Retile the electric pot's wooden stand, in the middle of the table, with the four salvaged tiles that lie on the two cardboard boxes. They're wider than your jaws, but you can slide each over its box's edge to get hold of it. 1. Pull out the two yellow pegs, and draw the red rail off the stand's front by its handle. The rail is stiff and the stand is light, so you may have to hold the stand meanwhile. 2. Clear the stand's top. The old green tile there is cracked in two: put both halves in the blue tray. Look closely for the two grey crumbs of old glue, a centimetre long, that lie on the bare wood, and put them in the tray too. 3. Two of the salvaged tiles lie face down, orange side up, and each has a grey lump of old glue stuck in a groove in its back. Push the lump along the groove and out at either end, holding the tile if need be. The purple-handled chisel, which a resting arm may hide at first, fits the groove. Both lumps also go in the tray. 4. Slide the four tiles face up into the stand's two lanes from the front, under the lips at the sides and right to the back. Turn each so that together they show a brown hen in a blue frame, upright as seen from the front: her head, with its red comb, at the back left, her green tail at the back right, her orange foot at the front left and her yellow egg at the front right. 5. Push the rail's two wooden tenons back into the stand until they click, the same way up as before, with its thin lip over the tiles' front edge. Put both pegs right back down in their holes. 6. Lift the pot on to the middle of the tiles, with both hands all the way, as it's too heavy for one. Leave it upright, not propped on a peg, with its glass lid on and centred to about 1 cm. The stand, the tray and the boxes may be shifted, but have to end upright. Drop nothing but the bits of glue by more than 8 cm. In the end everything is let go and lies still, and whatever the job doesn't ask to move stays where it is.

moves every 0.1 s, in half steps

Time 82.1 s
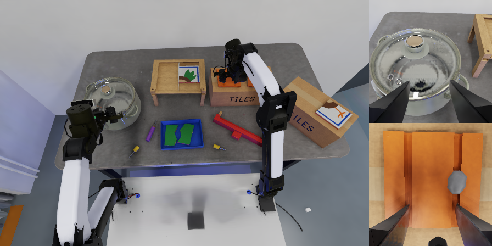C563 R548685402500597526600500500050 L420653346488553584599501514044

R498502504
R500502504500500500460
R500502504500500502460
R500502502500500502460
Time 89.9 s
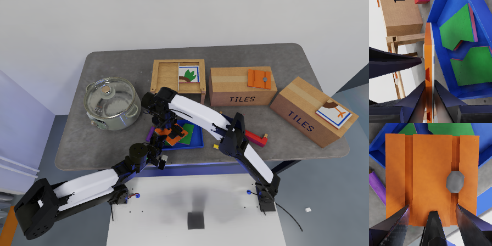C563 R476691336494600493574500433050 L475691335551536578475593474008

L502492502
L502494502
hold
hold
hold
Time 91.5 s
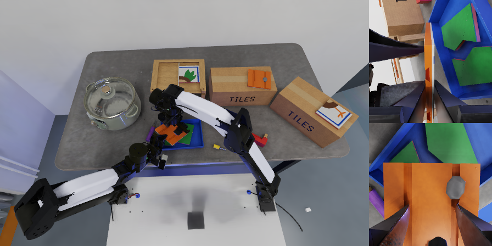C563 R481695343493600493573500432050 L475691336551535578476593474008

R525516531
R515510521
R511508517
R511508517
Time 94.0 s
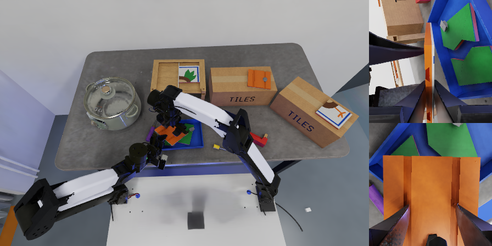C563 R479694340493600493574500433050 L474691336551535578475593474008

R523514531 L502496500
R524514533 L502494502
R515510521
R511506515
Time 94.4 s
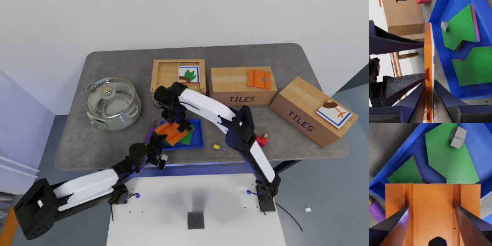C563 R484697346493600493573500432050 L475691336551535578476593474008

R511508515
R515510519
R509508514
R508506510
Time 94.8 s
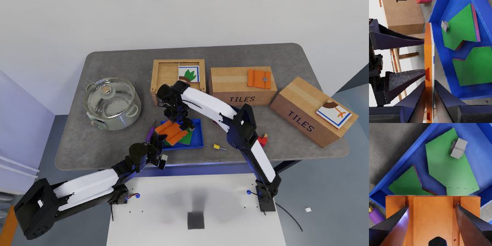C563 R486698349493600493573501432050 L475691336551535578476594474008

R508506508
R510506510
R511506513
R509508512
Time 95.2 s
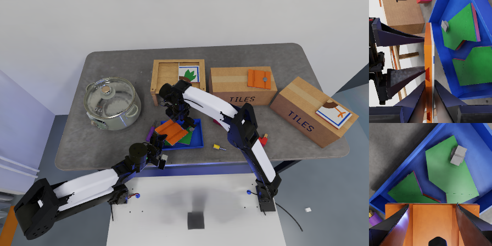C563 R488699351493600493574501432050 L475691336551535578476594474008

R506506508
R502502504
hold
hold
R496482494
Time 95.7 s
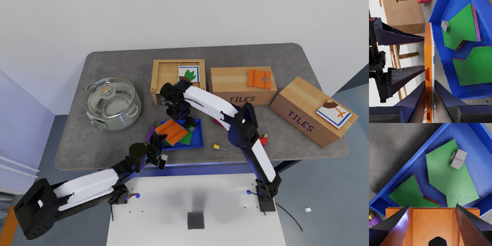C563 R488699351493600494574501432050 L475691336551535578476594474008

R490462490
R477460471 L498504498
R468474454 L498508498
R462488448 L498510498
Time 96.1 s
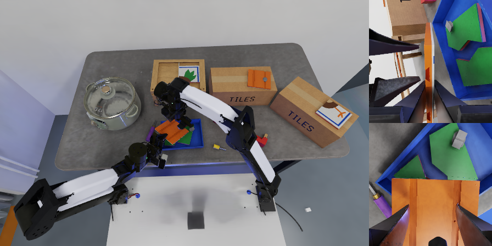C563 R483691346492599494575502433050 L475690336552533579477594475008

R464492452 L498510498
R479510473 L498506498
R495528488 L498506498
R510532510 L498504498
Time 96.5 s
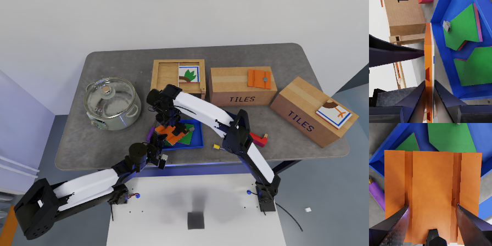C563 R479693340493600493575500433050 L475691336551535578476594474008

R519522527
R522512533 L500494502
R525514531 L502494502
R515508519 L500496502
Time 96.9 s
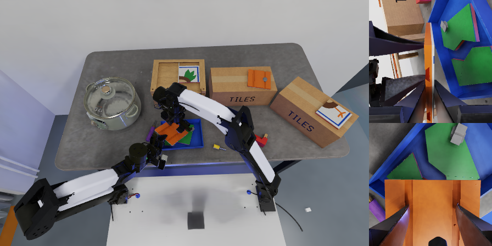C563 R483697346493600493573500432050 L475691336551535578476593474008

R511506515 L500496500
R513508517
R515510519
R509506512
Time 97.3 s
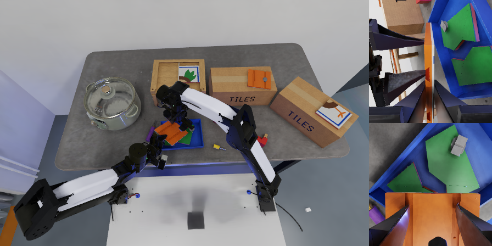C563 R486698348493600493574500432050 L475691336551535578476593474008

R508504510
R508506508
R509508512
R509508512
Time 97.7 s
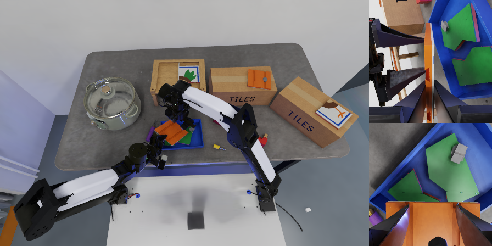C563 R487699350493600493574501432050 L475691336551535578476594474008

R509508512
R506506506
R502502502
hold
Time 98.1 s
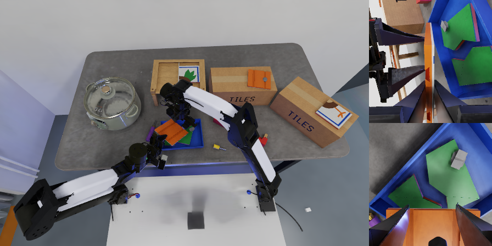C563 R488699351493600493574501432050 L475691335551535578476593474008

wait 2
R516480509498498500500
R529458517
R569452513492502498500
R604460505488508495500 L498510500
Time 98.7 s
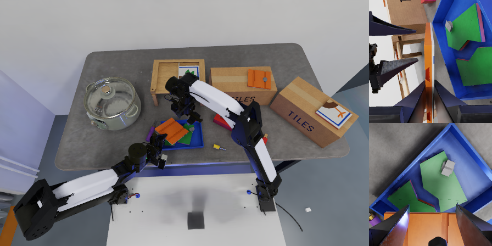C563 R496693354494599491573499432050 L475690336552533579477594476008

R626468498488508495500 L502504506489492485493
R628472496492504500500 L503498512483484469493
R628466500506496508500 L507478522477470439493
R624460506517488515500 L509466528470460417493
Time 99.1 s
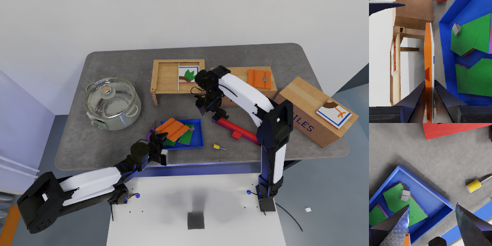C563 R520688353494599488571496429050 L476690338550532580496594465008

R621450514537476516500 L509468530468460412493
R621444518551468516500 L507476528470462417493
R613436519566458507500 L509484524470466421493
R603432521574452499500 L509484524472468419493
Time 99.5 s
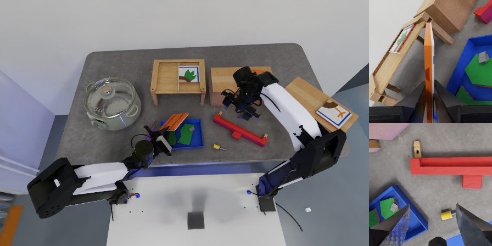C563 R546676354483597519582525448050 L478685343543524587556569454008

R589430518577450486500 L509488522472470419493
R583430516577452476500 L507490522474470419493
R580430512574460465500 L507490522474472419493
R582428508574466459500 L507492522476472419493
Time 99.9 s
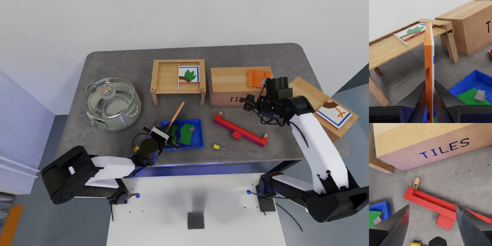C563 R563664355487581557595527485050 L481683347537519591588523459008

R578434504568476457500 L507494520476474417493
R574438501562484457500 L507496520478474417493
R558452499548494464500 L505498520480476417493
R546462498537498472500 L505500518480476417493
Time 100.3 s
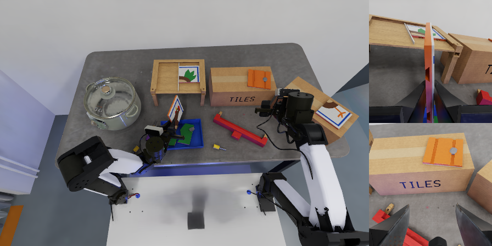C563 R576657354498562579600507497050 L483682351531514594593477472008

R524476501521500485500 L505500518482478417493
R506482504512498495500 L505502518484478417493
R498486506506498498500 L503504516484480417493
R498488504506498500500 L503504516486480417493
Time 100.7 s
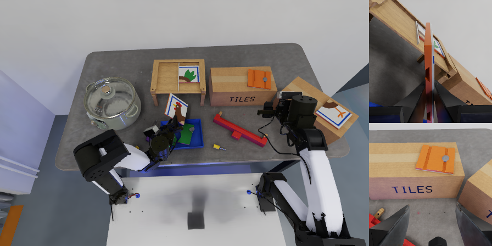C563 R579656354502556583600500497050 L485681355524509597565425491008

R498488504506498500500 L503506516488482417493
R498486504506498500500 L503510516490484419493
R498490502 L501510514491486428493
R498494502 L503512514493486436493
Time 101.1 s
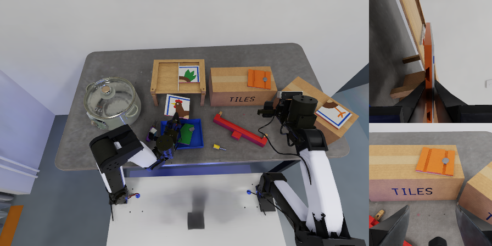C563 R579655354502555584600500498050 L487681359517504598520402500008

R498494502 L504512510494490452493
L502512508494492466493
L498512502495496486493
L498514500
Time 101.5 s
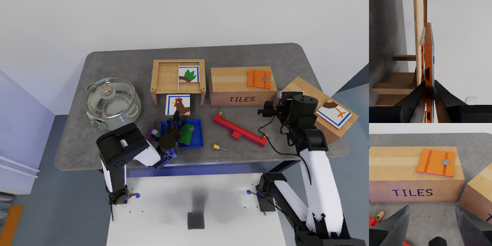C563 R579654354502554584600500498050 L487681360513502599497400502008

L498518498496500506493
L498518498496500508493
L498516498498500508493
L496514498498500508493
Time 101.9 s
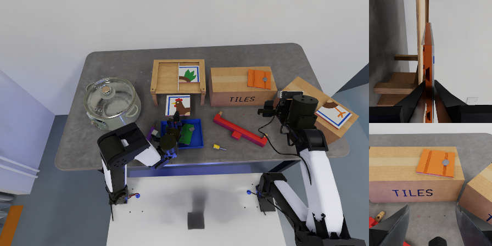C563 R579654354502554584600500498050 L487682360513502599498400503008

L496510498498500506493
L498506500
L498504500
hold
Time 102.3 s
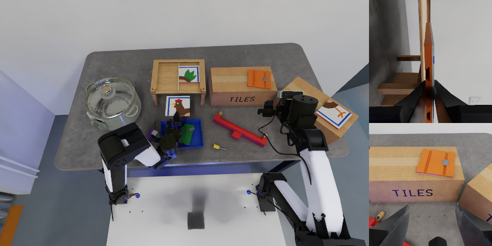C563 R579654354502554584600500498050 L487683360513503599499400503008

hold
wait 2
L478500503500500496493
L458498506500500492493
L448492508503500488493
